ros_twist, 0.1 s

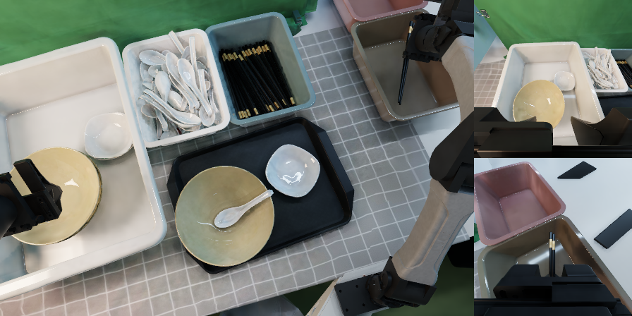R 525 -569 81, 57 -31 -76, -48 -88 0, 9. L 333 304 249, 72 0 -69, 1 -100 1, 74. Camera 154 -12 766, 30 -7 -95, -26 -97 -1

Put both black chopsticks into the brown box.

right_twist: {linear: {x: 0.002, y: 0.002, z: -0.025}, angular: {x: 0.01, y: 0.00, z: 0.04}}
right_gripper: {position: 0.000}
left_twist: {linear: {x: 0.000, y: 0.000, z: 0.000}, angular: {x: 0.00, y: 0.00, z: 0.00}}
left_gripper: {position: 0.074}
